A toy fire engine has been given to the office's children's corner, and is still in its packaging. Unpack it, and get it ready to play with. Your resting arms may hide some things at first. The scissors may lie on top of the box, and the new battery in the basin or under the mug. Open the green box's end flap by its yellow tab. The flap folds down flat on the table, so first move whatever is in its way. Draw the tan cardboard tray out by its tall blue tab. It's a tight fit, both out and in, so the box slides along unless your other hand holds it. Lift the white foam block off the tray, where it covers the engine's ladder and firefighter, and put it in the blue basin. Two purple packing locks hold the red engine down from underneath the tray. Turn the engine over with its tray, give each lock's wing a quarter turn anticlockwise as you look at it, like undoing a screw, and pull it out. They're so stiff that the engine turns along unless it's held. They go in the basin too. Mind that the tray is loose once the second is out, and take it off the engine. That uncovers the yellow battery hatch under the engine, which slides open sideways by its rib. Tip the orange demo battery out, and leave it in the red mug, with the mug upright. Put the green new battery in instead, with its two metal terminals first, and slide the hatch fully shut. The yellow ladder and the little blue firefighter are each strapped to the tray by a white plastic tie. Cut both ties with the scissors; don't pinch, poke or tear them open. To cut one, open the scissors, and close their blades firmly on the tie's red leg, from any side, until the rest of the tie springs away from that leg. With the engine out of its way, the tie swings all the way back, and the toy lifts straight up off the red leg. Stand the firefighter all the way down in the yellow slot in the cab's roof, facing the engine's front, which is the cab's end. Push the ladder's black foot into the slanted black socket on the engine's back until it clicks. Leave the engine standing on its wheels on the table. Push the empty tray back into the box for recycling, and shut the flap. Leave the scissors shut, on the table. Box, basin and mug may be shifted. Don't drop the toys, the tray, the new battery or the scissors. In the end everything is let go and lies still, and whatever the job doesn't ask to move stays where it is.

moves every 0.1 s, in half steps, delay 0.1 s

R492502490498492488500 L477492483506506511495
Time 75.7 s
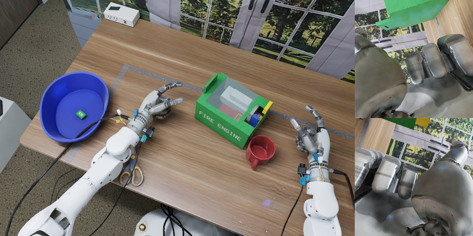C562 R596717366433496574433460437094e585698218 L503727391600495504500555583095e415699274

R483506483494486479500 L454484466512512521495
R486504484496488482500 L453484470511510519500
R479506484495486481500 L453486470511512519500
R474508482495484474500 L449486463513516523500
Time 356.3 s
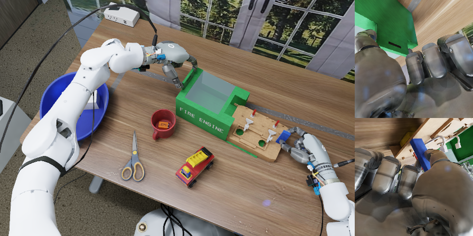C562 R588741359437563545444503417008e588695222 L506720406516598493551498586068e427662317

R447498530
R443498531
R439498531
R441498532
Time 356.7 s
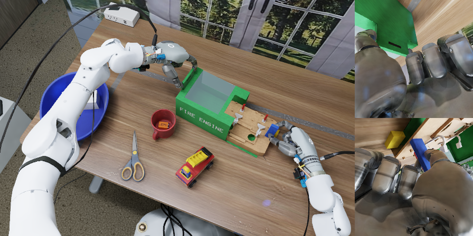C562 R579741365437563545443503418008e584697225 L505720406516598493551498586068e427662317

R443498531
R443498531
R442498529
R442500529
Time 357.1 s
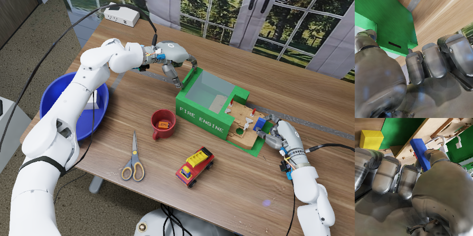C562 R569741371437563545444503418008e580699229 L505720407516598493551498586068e427662317

R443500531
R443500531
R464500517
R469500515
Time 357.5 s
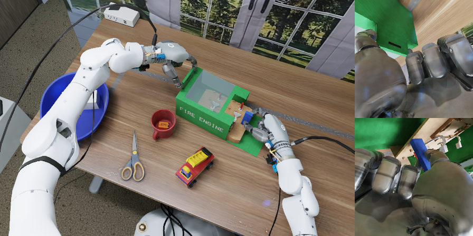C562 R559740377437563545444503417008e576699233 L505720406516598493551498586068e427662317

R468500518
R464500519
R479500512
R484500510
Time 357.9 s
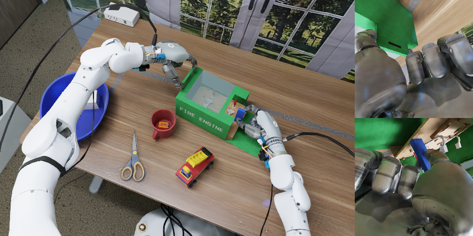C562 R554740379437563545444503417008e573699236 L505720406516598493551498586068e427662317

R484500510
R483500511
R486500509
R486500509
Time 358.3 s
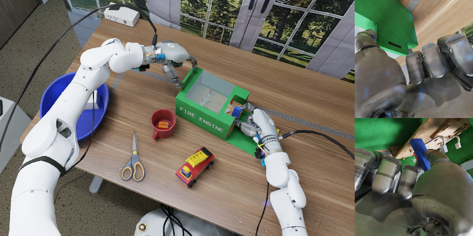C562 R551740381437563545444503417008e572699237 L505720406516598493551498586068e427662317

R486500509
R488500508
R493500505
R494500502
